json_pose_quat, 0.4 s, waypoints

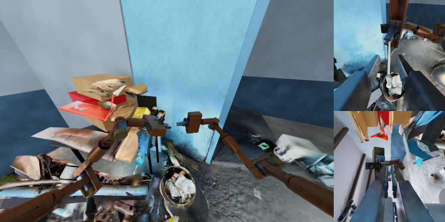R 617 -103 348, -13 99 1, 0 1 -100, 4. L 580 -29 363, 40 -80 -44, -89 -45 1, 23. Base. Camera 109 -2 739, 87 -4 -49, -4 -100 0
{"right": {"position": [0.617, -0.103, 0.348], "rotation": [0.709, -0.702, -0.045, 0.045], "gripper": 0.004}, "left": {"position": [0.580, -0.029, 0.363], "rotation": [0.281, 0.724, -0.444, 0.447], "gripper": 0.023}, "base": [0.000, 0.000, 0.000]}

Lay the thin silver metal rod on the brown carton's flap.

{"right": {"gripper": 0.000}, "left": {"position": [0.581, -0.038, 0.358], "rotation": [0.281, 0.723, -0.445, 0.447], "gripper": 0.022}}
